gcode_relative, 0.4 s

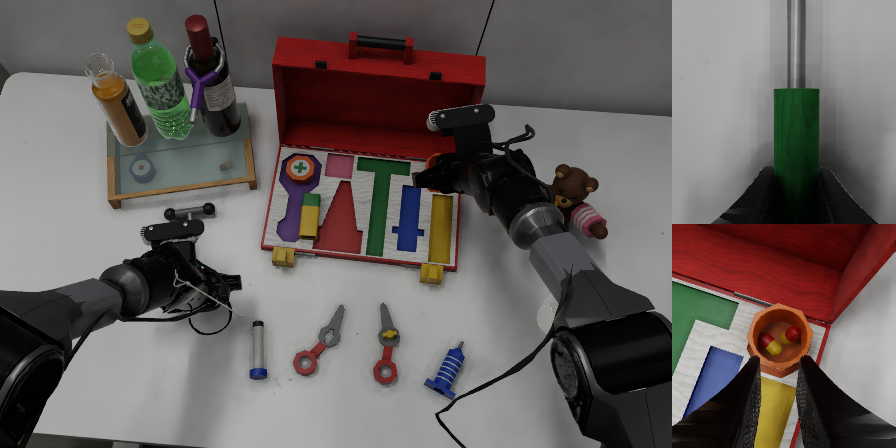R 512 -139 101, 55 18 -82, 30 -95 0, 18. L 304 215 23, 22 8 -97, 25 -97 -2, 20. Camera 4 -22 954, 42 4 -91, 10 -99 0

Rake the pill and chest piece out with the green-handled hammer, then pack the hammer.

T1 G91 G1 X0.0 Y0.0 Z0.0 A0.0 B0.0 C0.0 S17.6
T2 G91 G1 X-0.3 Y-1.0 Z-3.1 A-0.1 B-0.2 C-0.1 S0.0
